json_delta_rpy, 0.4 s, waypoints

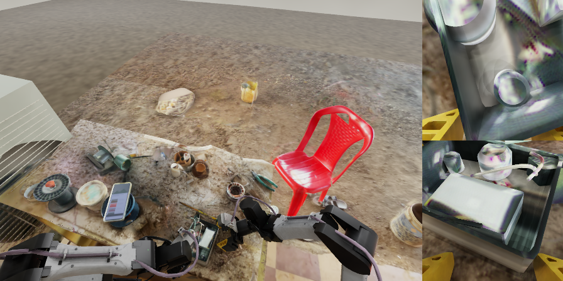R 193 15 35, -15 85 -50, 99 10 -13, 64. L 110 162 39, 31 -24 -92, -60 -80 0, 49. Camera -76 48 851, 70 2 -71, 5 -100 2

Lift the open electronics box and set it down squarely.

{"right": {"position": {"x": 3.6, "y": 13.0, "z": -1.8}, "rotation": {"roll": -0.7, "pitch": -0.6, "yaw": -1.8}}, "left": {"position": {"x": 5.6, "y": -12.8, "z": -6.7}, "rotation": {"roll": 0.7, "pitch": 0.3, "yaw": 0.0}}}
